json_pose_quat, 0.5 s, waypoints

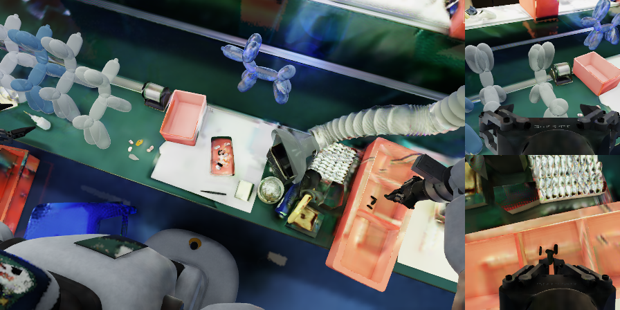R 447 -591 135, 4 10 -99, 95 -32 0, 8. L 296 463 275, 75 -29 -60, -37 -93 -2, 102. Camera 144 -198 966, 31 11 -94, 33 -95 0
{"right": {"position": [0.447, -0.591, 0.135], "rotation": [0.030, -0.813, -0.580, -0.045], "gripper": 0.008}, "left": {"position": [0.296, 0.463, 0.275], "rotation": [0.078, 0.877, -0.173, 0.442], "gripper": 0.102}}

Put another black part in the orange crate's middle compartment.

{"right": {"position": [0.450, -0.616, 0.085], "rotation": [0.028, -0.815, -0.577, -0.043], "gripper": 0.004}}
